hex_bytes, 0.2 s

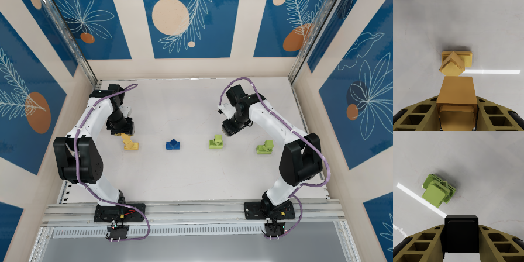R 149 800 488, -14 98 16, 80 2 60, 31. L -308 804 471, 0 100 2, 100 0 2, 31. Camera 939, 0 86 52, 100 0 0

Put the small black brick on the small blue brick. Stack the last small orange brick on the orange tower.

9F35B78E4915886515B6781F7B88A67FF7FE7CEB73
